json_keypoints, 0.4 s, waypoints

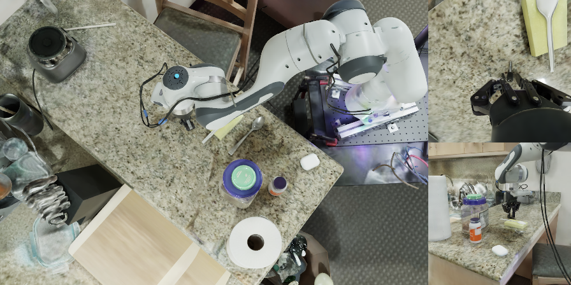R 680 96 15, -1 0 -100, -39 92 0, 35. Camera 601 573 1401, -1 -27 -96, -100 4 0
{"arm": {"points": [680.3, 96.9, 135.3, 690.2, 70.8, 15.3, 668.9, 121.9, 15.2]}}

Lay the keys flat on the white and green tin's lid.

{"arm": {"points": [678.3, 97.4, 137.4, 688.4, 71.6, 17.4, 667.0, 122.6, 17.3]}}
